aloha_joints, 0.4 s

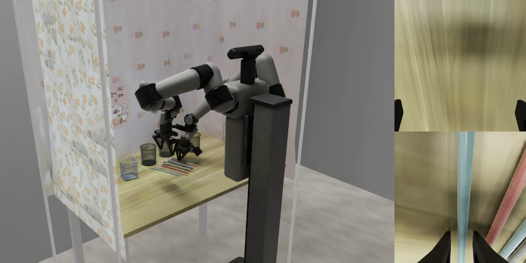R joints -60 -2 -103 -34 -74 -30 -7, 499 -51 13, 25 11 -96, -38 92 0, 17. L joints -53 73 -74 -141 -7 59 -59, 308 178 188, -1 1 -100, -100 1 1, 89. Camera -1003 1124 866, 71 -62 -34, -65 -76 0
[-0.932, 1.268, -1.288, -2.460, -0.121, 1.023, -1.021, 0.99, -1.041, -0.042, -1.795, -0.602, -1.284, -0.518, -0.115, 0.19]

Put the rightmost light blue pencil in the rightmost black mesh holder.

[-0.932, 1.268, -1.288, -2.460, -0.121, 1.023, -1.021, 0.99, -1.039, -0.041, -1.795, -0.601, -1.286, -0.516, -0.115, 0.00]
